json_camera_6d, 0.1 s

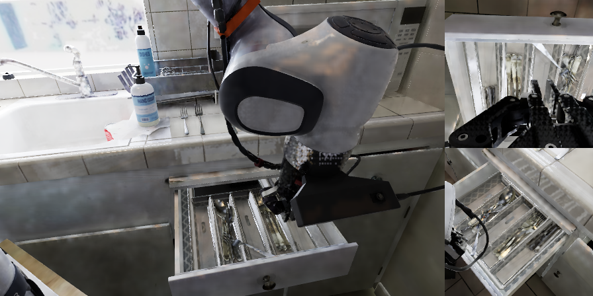R 129 130 476, -1 72 70, -99 12 -13, 14. Camera 311, -4 -86 -50
{"arm": {"position": [0.129, 0.130, 0.476], "rotation": [0.171, 0.687, -0.706, -0.985, 0.115, -0.127], "gripper": 0.014}}

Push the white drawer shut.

{"arm": {"position": [0.132, 0.157, 0.463], "rotation": [0.173, 0.689, -0.704, -0.985, 0.118, -0.127], "gripper": 0.014}}
